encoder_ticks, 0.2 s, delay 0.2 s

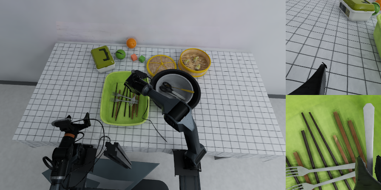R joints 46 119 -103 -15 66 76, 352 1 92, 25 -6 -97, -39 -92 -4, 17. L joints 3 1 2 0 23 -14, 172 308 117, 93 5 -37, 13 -97 19, 100. Camera -107 -42 908, 47 1 -88, 4 -100 1
2575,3405,880,1874,2794,2915,17,2085,2055,2072,2052,2304,1894,100

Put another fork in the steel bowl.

2434,3209,1076,1983,2729,2247,0,2085,2055,2072,2052,2304,1894,100
